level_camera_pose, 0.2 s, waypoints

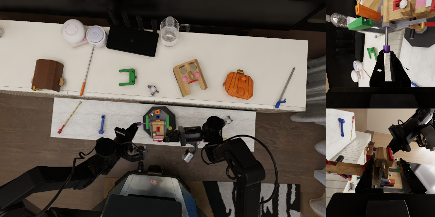R 7 763 -73, -100 -1 -7, 2 -99 -17, 44. L -105 745 -27, 47 60 65, 5 72 -69, 12. Camera 870, -1 100 5, 100 1 0
R502691232400499493502401483044 L474686243547560565505572431012

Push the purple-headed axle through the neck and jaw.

R504691232400499493502402483044 L474686243547560565504572431000
